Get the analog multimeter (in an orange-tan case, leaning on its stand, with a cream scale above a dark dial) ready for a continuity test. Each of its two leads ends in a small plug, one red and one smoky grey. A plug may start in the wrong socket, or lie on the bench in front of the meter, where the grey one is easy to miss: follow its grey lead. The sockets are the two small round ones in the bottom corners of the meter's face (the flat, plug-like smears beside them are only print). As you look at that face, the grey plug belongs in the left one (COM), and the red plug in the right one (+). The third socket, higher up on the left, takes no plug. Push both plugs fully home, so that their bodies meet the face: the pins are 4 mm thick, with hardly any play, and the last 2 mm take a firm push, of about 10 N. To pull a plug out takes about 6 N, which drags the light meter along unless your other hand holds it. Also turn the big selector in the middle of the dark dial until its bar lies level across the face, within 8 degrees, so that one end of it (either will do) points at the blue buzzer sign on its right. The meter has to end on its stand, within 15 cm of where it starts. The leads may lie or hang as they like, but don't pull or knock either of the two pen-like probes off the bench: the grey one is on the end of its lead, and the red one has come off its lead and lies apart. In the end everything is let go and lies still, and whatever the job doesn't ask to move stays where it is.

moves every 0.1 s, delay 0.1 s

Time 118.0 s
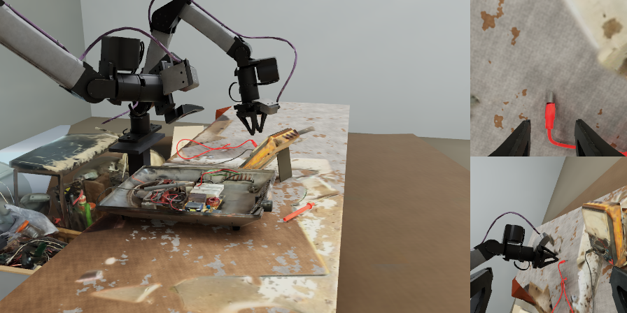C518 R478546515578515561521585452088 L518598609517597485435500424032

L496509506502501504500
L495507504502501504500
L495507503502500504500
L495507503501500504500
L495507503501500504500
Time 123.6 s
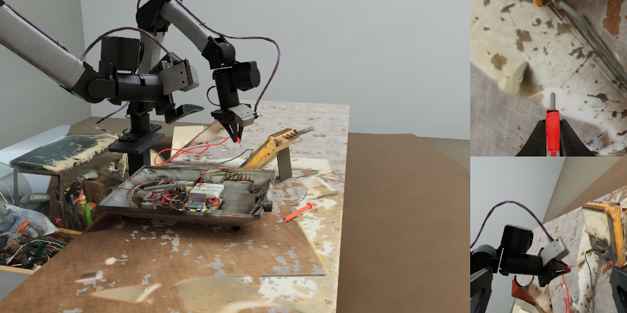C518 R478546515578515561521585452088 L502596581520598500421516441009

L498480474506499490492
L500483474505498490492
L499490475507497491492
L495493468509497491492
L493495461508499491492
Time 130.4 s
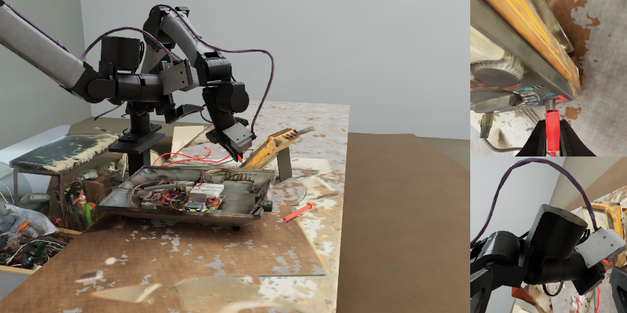C518 R478546515578515561521585452088 L503600551533593513421535449009

L509511490494501495492
L509511490493501495492
L508510491492502495492
L507507492496501497492
L506505493499499500492
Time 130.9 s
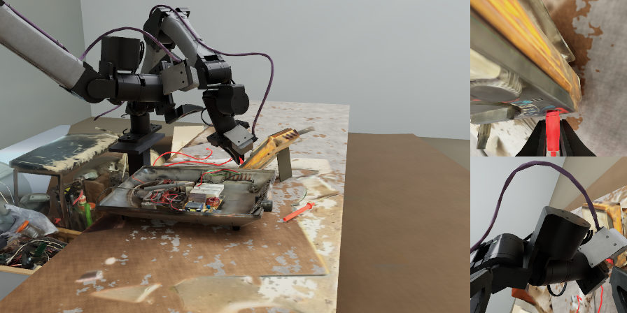C518 R478546515578515561521585452088 L504601550536593511422536448009

L506505493501498501492
L505505492502498502492
L505505492
L505505492
L505506492
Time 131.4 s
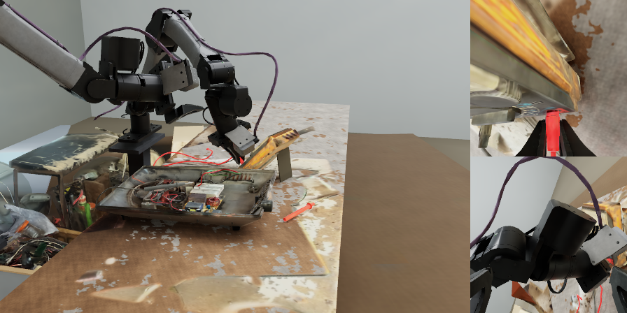C518 R478546515578515561521585452088 L504601550532594516422535449009

L505506492498499498492
L505506493498499498492
L505506493498500498492
L505506493497500498493
L505506493497500498493
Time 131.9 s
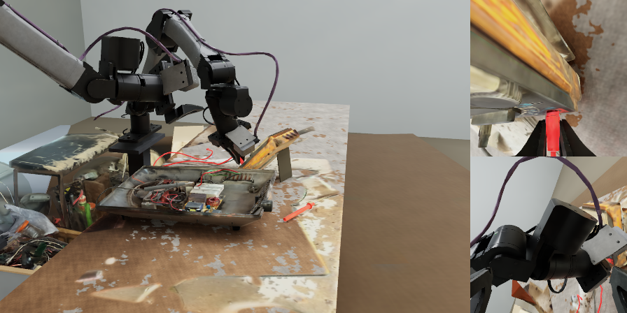C518 R478546515578515561521585452088 L504601550531594516422535448009

L505506493497500498493
L505506493497500498493
L505505493497500498492
L505505493497500498493
L505505493497500498492
L506506492496501497493
L507507491495501496493
L507508490494502495493
L508509489493502495493
L509509489493502495493
L509509488494502496492
L509509488494501496493
L509509488494501496493
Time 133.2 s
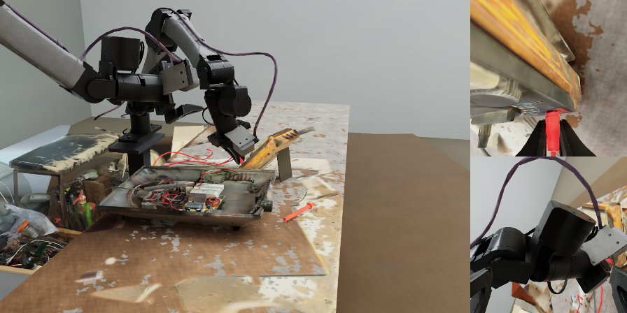C518 R478546515578515561521585452088 L504601550533593515422536449009

L509509488494501496493
L509509488494501496493
L509509488494501496492
L509509488494501496493
L509509488494501496492
L509509488494501496493
L509509488494501496492
L509509488494501496493
L509509488494501496493
L509509488494501496493
L509509488494501496493
L505504493494501496493
L501500498494501496493
L501500498494501496518
L501500497495501497518
L501499498497501498514
L498498502
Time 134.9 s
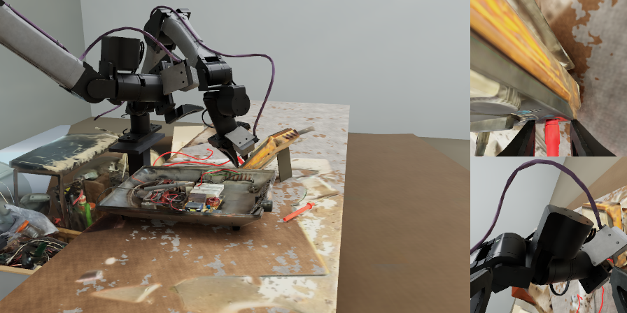C518 R478546515578515561521585452088 L505602549536593511423536448025

L498498502
L498497502
L495491502
L492485502
L487473503497499500525
L481460504494498500525
L482452507488495499513
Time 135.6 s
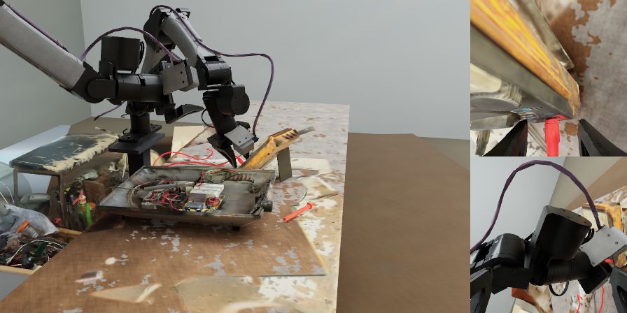C518 R478546515578515561521585452088 L505599549536593508423535446050

L484449509484493498500
L487456512482491499500
L492462511481490500500
L493462515481490500500
L491459518481490500500
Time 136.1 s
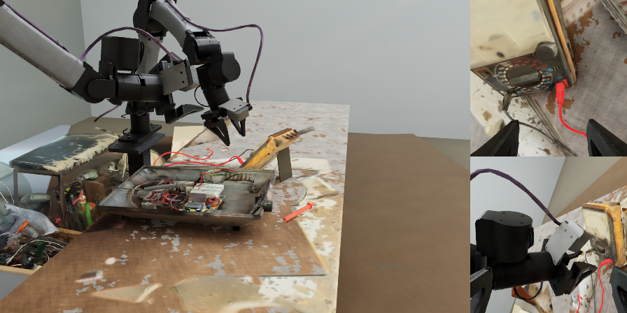C518 R478546515578515561521585452088 L502584552540591491430524433050

L489467514486494500500
L491477507492496500500
L493490503496498501500
L493498503
L493498504
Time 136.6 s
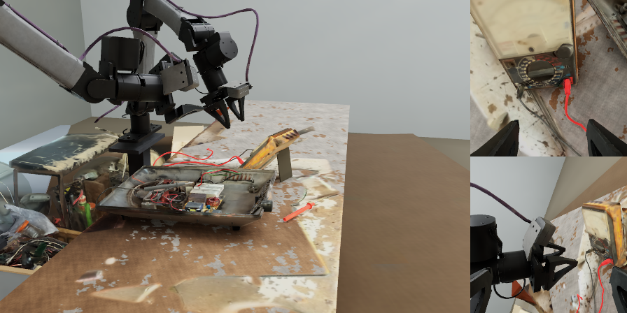C518 R478546515578515561521585452088 L501576554542589482434517427050

L494497505
L494497505
L494497505
L495497504
L497498502
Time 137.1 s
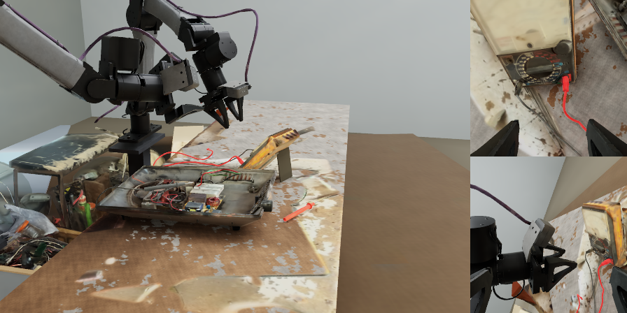C518 R478546515578515561521585452088 L500576555542589482434516426050

L498500501
hold
hold
hold
hold
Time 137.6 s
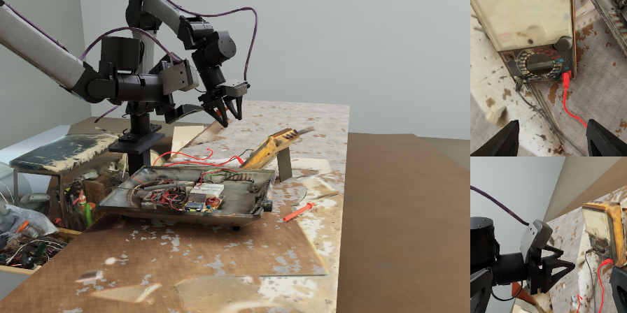C518 R478546515578515561521585452088 L499576555541589483434516426050

hold
hold
hold
hold
hold
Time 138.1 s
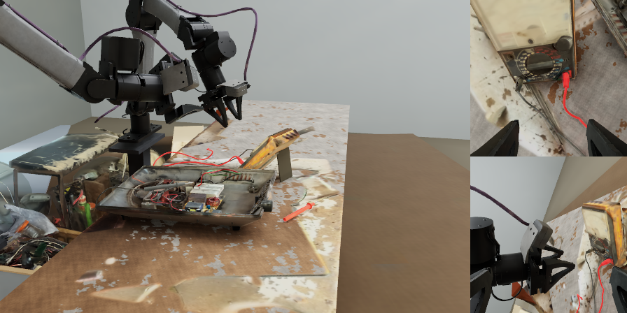C518 R478546515578515561521585452088 L499576555541589483434516426050

hold
hold
hold
hold
hold
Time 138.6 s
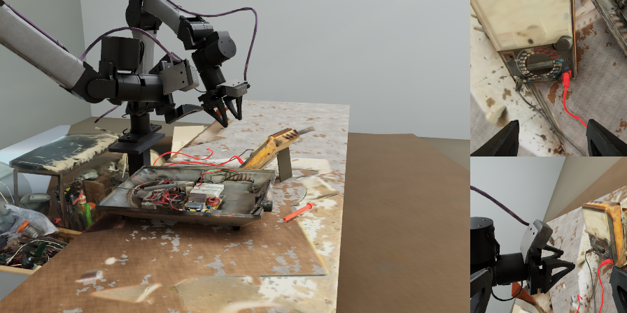C518 R478546515578515561521585452088 L499576555541589483434516426050

done
